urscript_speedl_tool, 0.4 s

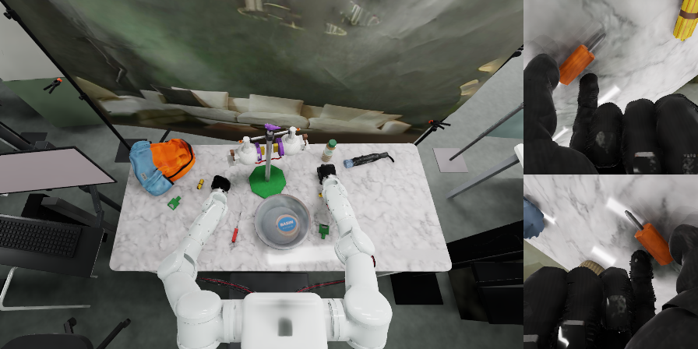R 331 1302 602, 2 100 -1, -15 -1 -99, 27, tips -25 -147 182, -18 -174 176, -14 -128 91, -2 -131 77, 6 -133 70. L -201 1301 528, 2 100 1, -17 0 99, 26, tips -33 146 195, -16 170 192, -29 126 96, -17 127 82, -2 122 75. Camera 1313, 0 90 43, 100 0 0

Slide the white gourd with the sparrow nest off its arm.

speedl(in_tool([0.001, 0.001, -0.001, 0.00, 0.00, 0.00]), a=5) # right
rq_move(178) # right
set_thumb([0.000, 0.000, 0.000]) # right
set_index([0.000, 0.000, 0.000]) # right
set_middle([0.000, 0.000, 0.000]) # right
set_ring([0.000, 0.000, 0.000]) # right
set_little([0.000, 0.000, 0.000]) # right
speedl(in_tool([0.004, 0.001, 0.000, 0.00, 0.00, 0.00]), a=5) # left
rq_move(178) # left
set_thumb([0.000, 0.000, 0.000]) # left
set_index([0.000, 0.000, 0.000]) # left
set_middle([0.000, 0.000, 0.000]) # left
set_ring([0.000, 0.000, 0.000]) # left
set_little([0.000, 0.000, 0.000]) # left
